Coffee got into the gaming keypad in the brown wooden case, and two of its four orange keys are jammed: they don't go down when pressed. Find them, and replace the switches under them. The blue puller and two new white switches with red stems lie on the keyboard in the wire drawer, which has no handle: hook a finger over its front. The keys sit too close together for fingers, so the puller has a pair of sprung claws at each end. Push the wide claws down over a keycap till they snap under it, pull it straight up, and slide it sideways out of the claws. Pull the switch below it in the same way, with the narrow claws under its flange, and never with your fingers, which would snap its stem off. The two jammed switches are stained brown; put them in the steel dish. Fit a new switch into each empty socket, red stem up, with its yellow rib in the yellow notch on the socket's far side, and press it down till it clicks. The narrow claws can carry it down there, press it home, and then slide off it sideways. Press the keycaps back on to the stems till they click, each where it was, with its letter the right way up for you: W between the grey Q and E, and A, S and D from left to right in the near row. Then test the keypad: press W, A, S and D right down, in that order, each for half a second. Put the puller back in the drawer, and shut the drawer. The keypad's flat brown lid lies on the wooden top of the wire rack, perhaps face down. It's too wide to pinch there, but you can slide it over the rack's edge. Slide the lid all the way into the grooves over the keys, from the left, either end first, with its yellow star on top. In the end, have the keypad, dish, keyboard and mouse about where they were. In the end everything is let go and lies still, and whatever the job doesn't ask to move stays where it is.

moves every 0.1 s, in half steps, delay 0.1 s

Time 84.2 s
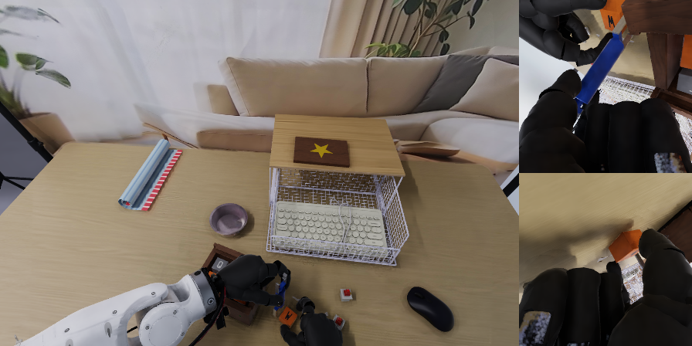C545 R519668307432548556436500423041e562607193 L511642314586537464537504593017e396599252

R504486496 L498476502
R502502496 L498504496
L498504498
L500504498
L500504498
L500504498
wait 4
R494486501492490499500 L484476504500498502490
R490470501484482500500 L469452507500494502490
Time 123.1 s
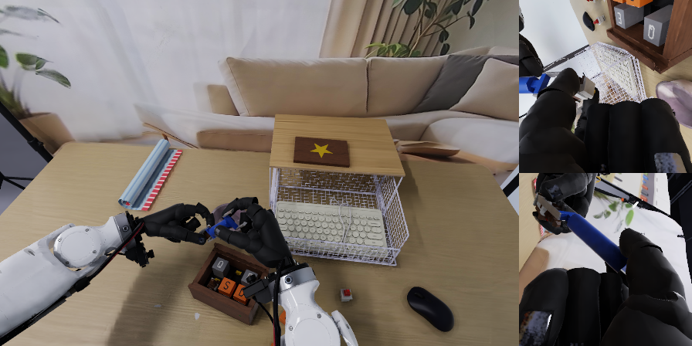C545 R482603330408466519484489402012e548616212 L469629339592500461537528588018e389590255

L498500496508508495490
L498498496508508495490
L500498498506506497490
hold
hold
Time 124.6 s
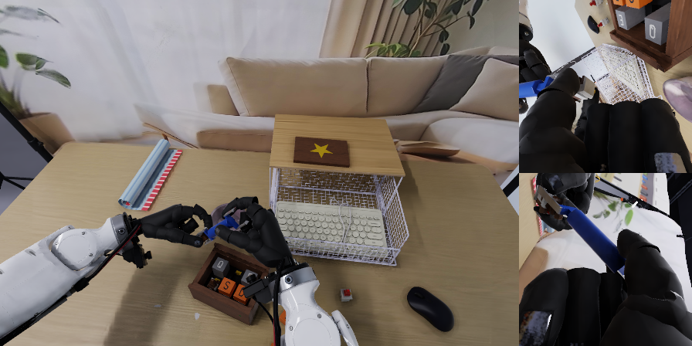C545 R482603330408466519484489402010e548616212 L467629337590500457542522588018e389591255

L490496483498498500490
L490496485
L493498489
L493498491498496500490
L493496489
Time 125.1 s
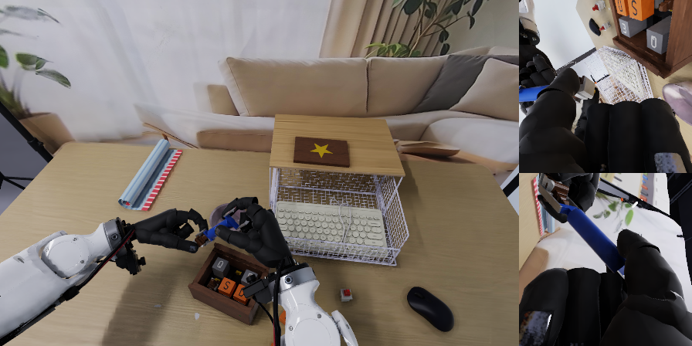C545 R482603330408466519484489402010e548616212 L466628334591500458541523588018e386589252

L492496485496496502490
L495498488
L497498494
hold
hold
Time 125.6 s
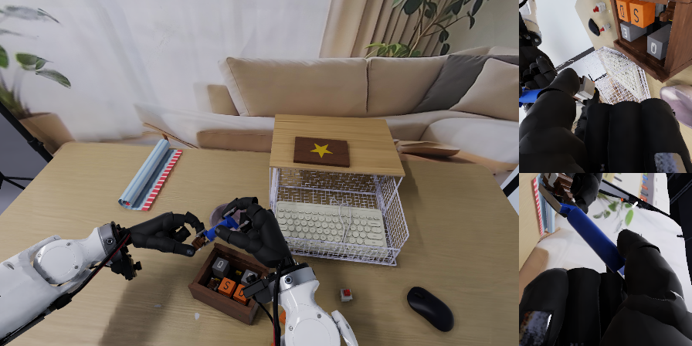C545 R482603330408466519484489402010e548616212 L465627332591500460539525589018e384587250

hold
L498498500492508497490
L498498498481516496490
L498498502480520498490
L498498504480520498490
L499498506479520496490
L498498504479520496490
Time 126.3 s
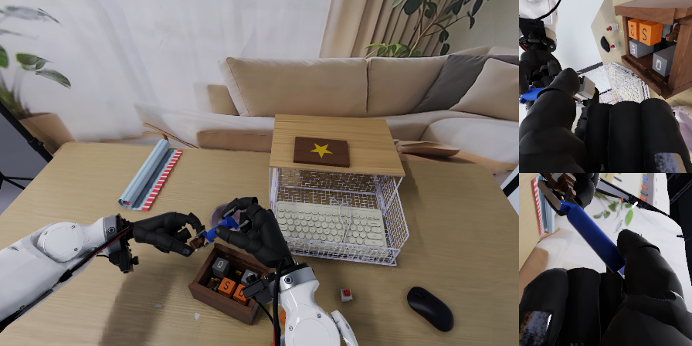C545 R482603330408466519484489402010e548616212 L464627330584489447553538576018e387588255

L500500502490510499490
L502502500
L502504496
L499504492
L497504492
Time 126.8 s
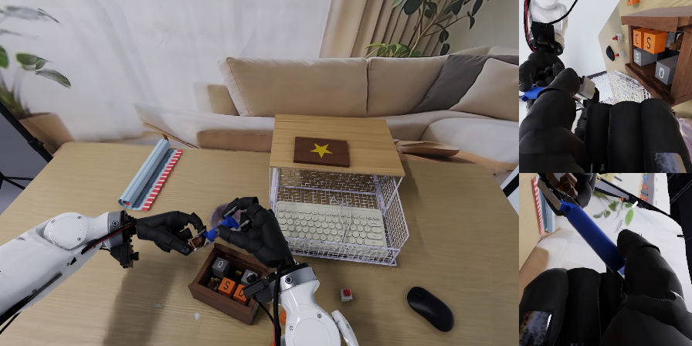C545 R482603330408466519484489402010e548616212 L464627330580484443558542570018e390589260

L497504494
L500502498
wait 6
L498502498505504514490
L498502500513508525490
L494496505515506529490
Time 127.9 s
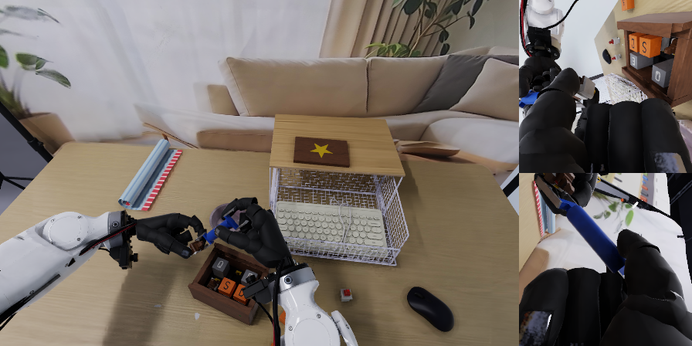C545 R482603330408466519484489402009e548616212 L464628329580491440557543570018e389587259

L496496504515506529490
L496496504515508529490
L496496502515508529490
L496496504515506529490
L496496504517506528490
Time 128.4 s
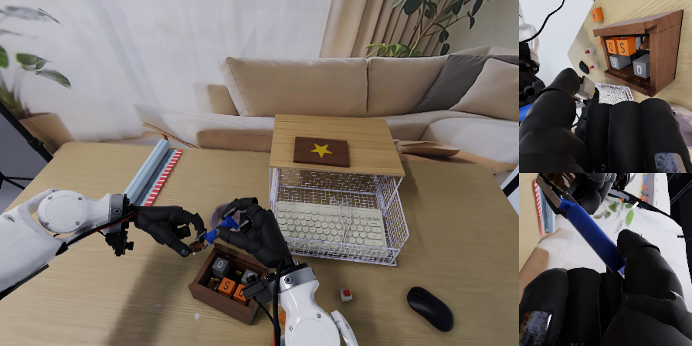C545 R482603330408466519484489402009e548616212 L463628330574520436550548572018e385582260

L500498500510504515490
L504500498
R494508497 L508496499
R494508497 L506494499
R494506497 L506494499
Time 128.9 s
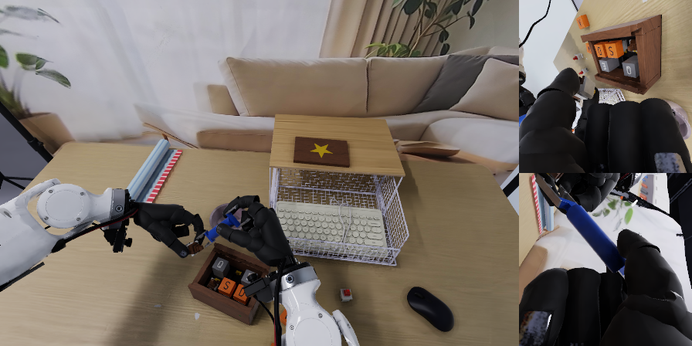C545 R483602331408465519483490402009e548616212 L463629330570531436546549574018e383579260

R496506496 L508494501
R498506498 L506494501
L504496502
hold
hold
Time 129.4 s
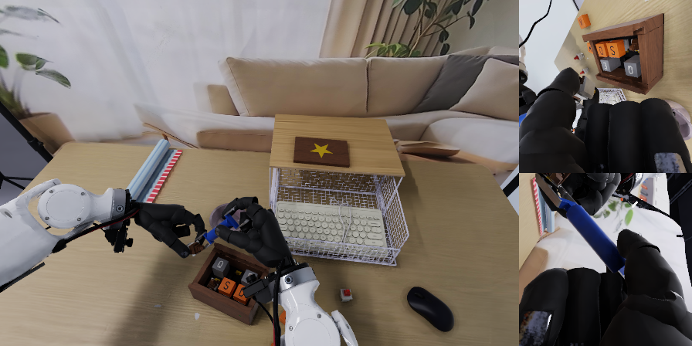C545 R482603330408465519484489402009e548616212 L463628330570530436547548574018e383579260

L498504500
L494510501
L486520499
L480530500
R512504503496502496494 L479534506505496512490
R525510506489506495494 L477534514510490521490
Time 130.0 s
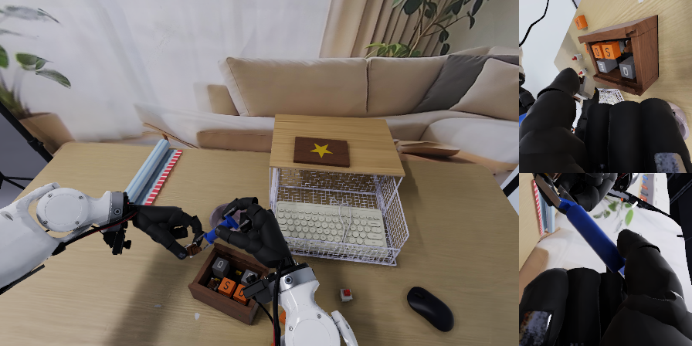C545 R482604330408466519484488402009e548616212 L461631330570532436546547575018e383580260

R529506509489508495494 L484524520513488527490
R523502508493506495494 L490520523515488529490
R523502508495506494494 L501518532517490528490
R523506508493506495494 L504520538517490528490
R522508504493506495494 L513524545517490528490
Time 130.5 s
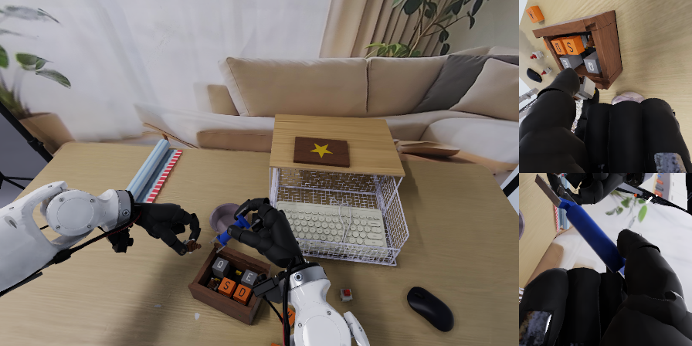C545 R488606332408472527478481404009e549615210 L458638338565556450526546585018e383579260

R522510502495506494494 L517526553517490530490
R518514498495506494494 L526528556517492528490
R516516496495506494494 L530528557517494524490
R512510497496506496494 L520522542510496517490
R512512495498506496494 L519520544510496517490
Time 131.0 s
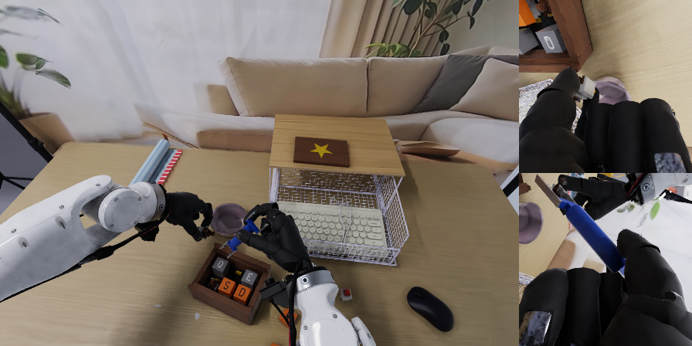C545 R492610332408478532473477407009e549614207 L463645351552577464509537593018e390582268

R509514493498506496494 L522526556512494523490
R507514493498506496494 L527522548510496519490
R507514491498506496494 L525520544510496519490
R505514489498506496494 L517520547512496521490
R505512489498506496494 L520516540510498517490
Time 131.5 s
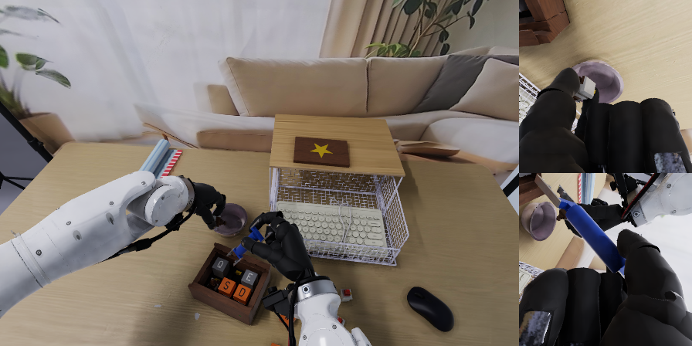C545 R494614330409483537467476409009e549613204 L469650363539588475500527596018e400584277

R503508494 L513512531507498513490
R504508496500504498494 L509512525507498511490e529510513
R506508495500506496494 L506514519505498510490e527510509
R506508495498506496494 L505516514503498508490
R504506498 L501514512503498508490
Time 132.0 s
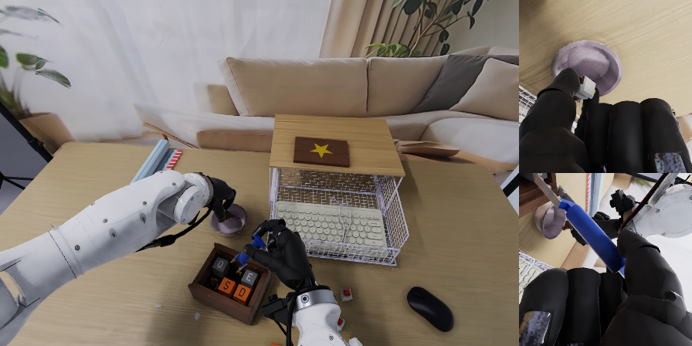C545 R495618328410487541462476411009e549612201 L473653370530593481497521598018e408586281

R504502498500504498494 L501510514505498508490
R504504498 L501508514505498506490
R504504498500504498494 L501510512503500506490
R504504498 L501508514503500508490
L499504510
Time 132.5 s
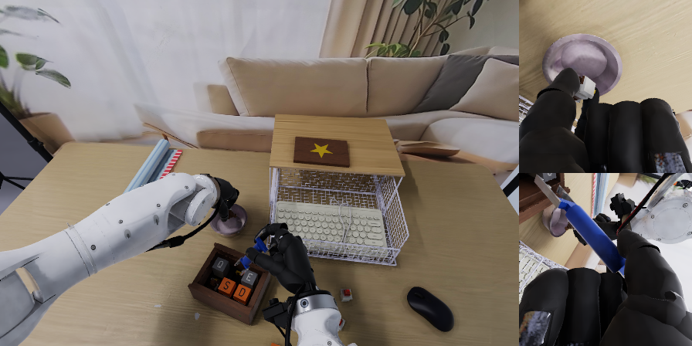C545 R496619328411489544459476412009e549611200 L474655373525595484495518598018e412586283

L498502504
L494502503
L494502501
L494502501
L494502501
L496502500
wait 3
L496508498
L496516498
L498542496
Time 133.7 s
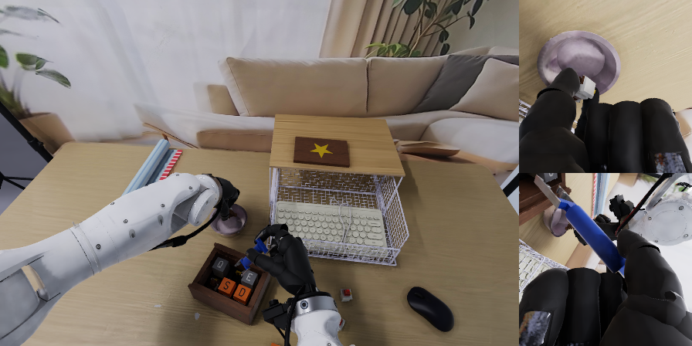C545 R496620327411489544459476412009e549611199 L474656373524596485495517598018e414587284

L502556496
L503552492
L504532496
L504520498
L506510497500500498514
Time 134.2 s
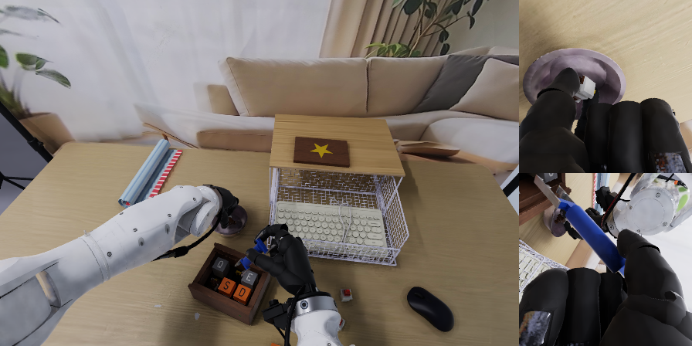C545 R496620327411489544459476412009e549611199 L473666373524596485495517598018e416589283

L504506496500500498512
L506502497500500500509
L504500498
L506500497
L506500499
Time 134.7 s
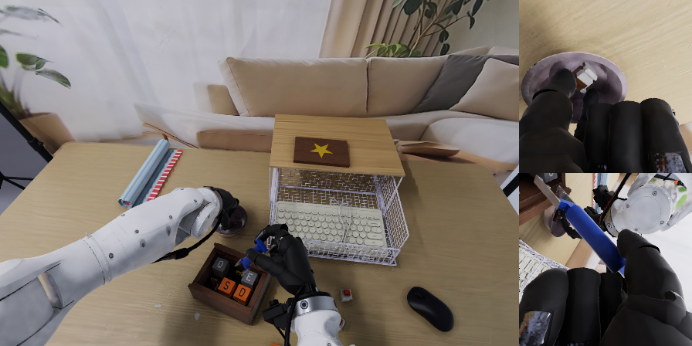C545 R496620327411489544459476412009e549611199 L473667373524596485494517598025e417589283

L504468500
L502436500
L501446506
L503478506
hold
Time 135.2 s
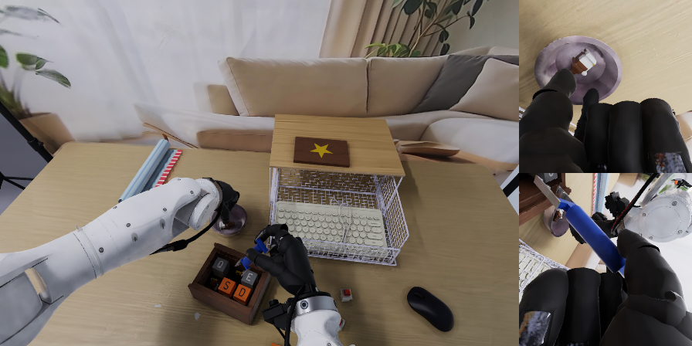C545 R496620327411489544459476412009e549611199 L474659373524596485495517598025e413587283

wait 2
L499478486499502486500
L497456474497504472500
L493450469498506464512
L496454462498506462512
L493458454498506462506
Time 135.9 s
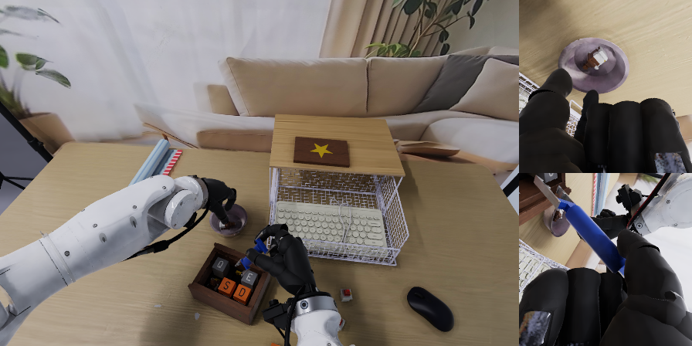C545 R496619327411489544459476412009e549611199 L474651368542589482502519598032e404587277

L495456450498506462500
L495456446498506462500
L496454444498506462500
L494456442496506462500
L496458442496506462500
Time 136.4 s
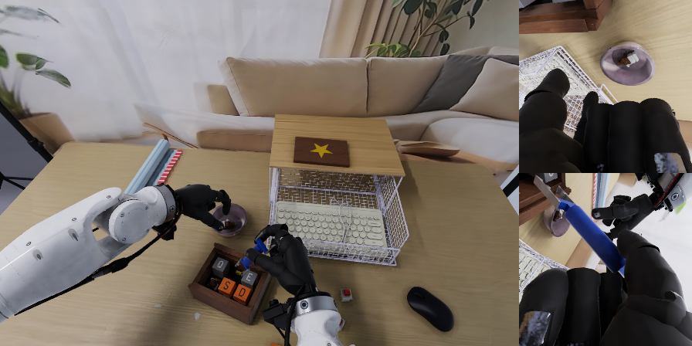C545 R496619327411489544459476412009e549611199 L474639354570568477514519597035e391587264

L498462444498506462500
L500464444498506462500
L503470447496506462500
L507474453496506464500
L511488465497504474500
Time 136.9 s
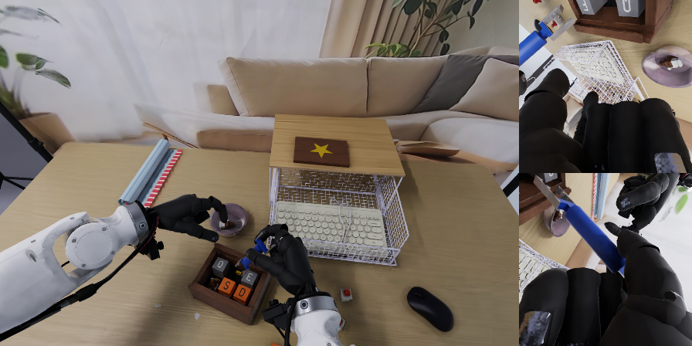C545 R496619327411489544459476412009e549611199 L475628341587539471526514596035e384586253

L510496479499502486500e504514483
L511498487499500490500
L511496489499500490500
L511496487499502492500
L511496489499502492500
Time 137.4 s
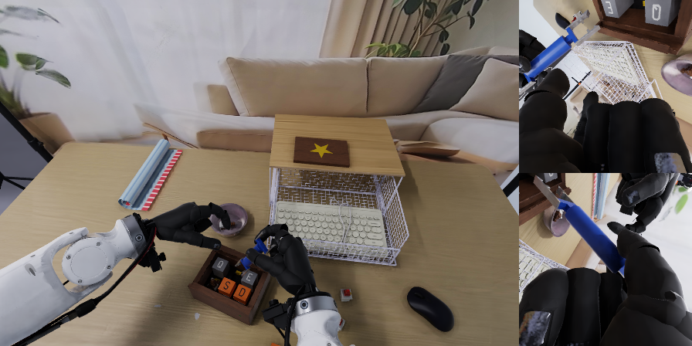C545 R496619327411489544459476412009e549611199 L477627336591528469529512595035e385588249

L513496489499502492500
L509498493
L504500498
L502498498
hold
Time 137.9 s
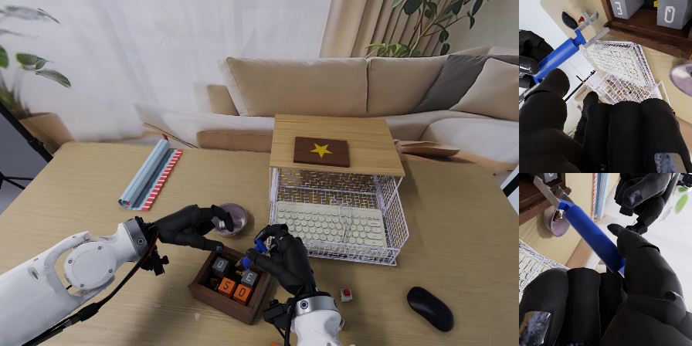C545 R496619327411489544459476412009e549611199 L479626334592524468530511595035e385589249

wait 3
L511508491500500498500
L524514481
L536520474500500498500
L538518474
L536518474
L530516477502500498500
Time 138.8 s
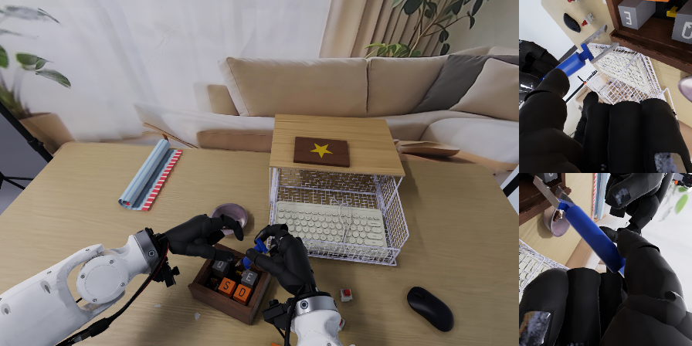C545 R496619327411489544459476412009e549611199 L485630330592523469530510595035e387592248

L522512482
L521508486
L519504492
L517504492
L512504495
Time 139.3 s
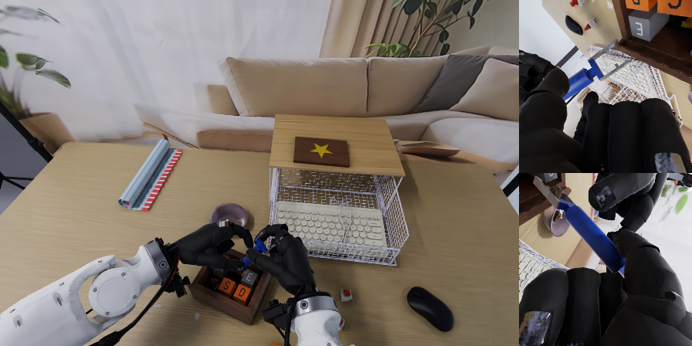C545 R496619327411489544459476412009e549611199 L490632327592522469530509595035e389594247

L512502495
L514502497
L518504494
L516504494
L508502495500502500463
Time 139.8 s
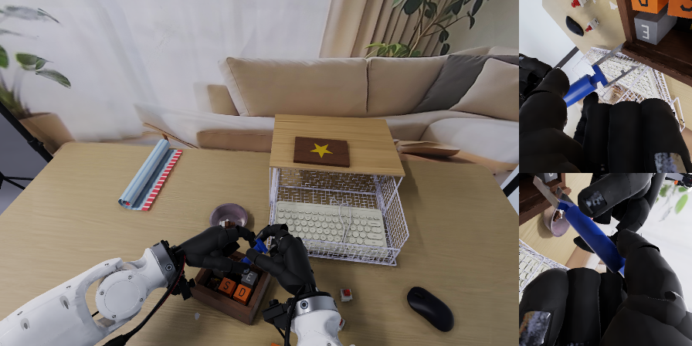C545 R496619327411489544459476412009e549611199 L493633326592522469530509595035e390595247

L504500498500502500463
L502500498500500500487
L502500498500500500486
L502500498500500500486
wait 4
R500500500500502500528
R500500500500502500528
R500500500500500500518
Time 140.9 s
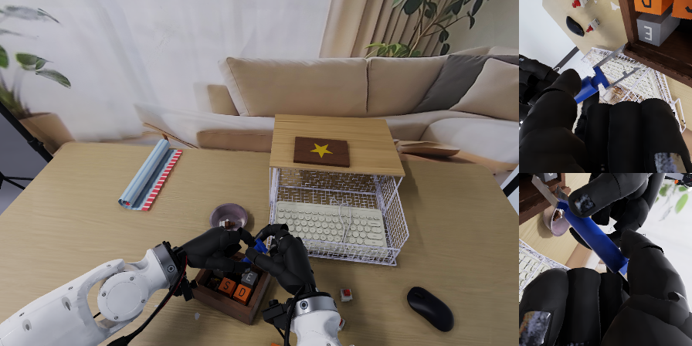C545 R497619328411489545458476412021e549611199 L494633325592522469530509595017e390596247

hold
hold
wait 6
R502504496501504494500
R505508491501508488500
R503508492499508490500
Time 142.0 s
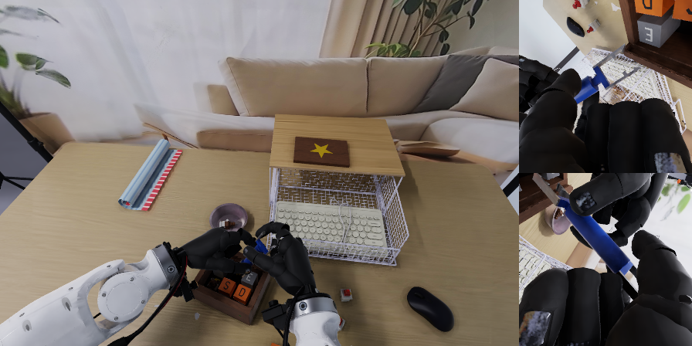C545 R497620327412491546456478413031e549611199 L494633325592522469530509595017e390596247

R503506492501508492500
R505506491503508490500
R503506492501506490500
R502502496500504496467
R500500498500502500467
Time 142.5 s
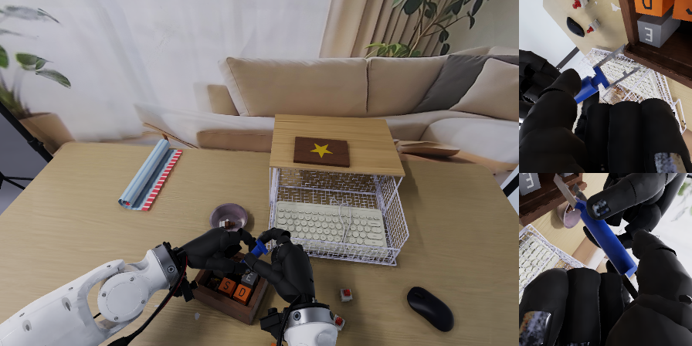C545 R498622325414499551450483415024e548610196 L494633325592522469530509595017e390596247

R500500500500502500486
R500500500500500500486
R500500500500500500486
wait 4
L500500502500500500525
L500500502500500500525
L500500500500500500517
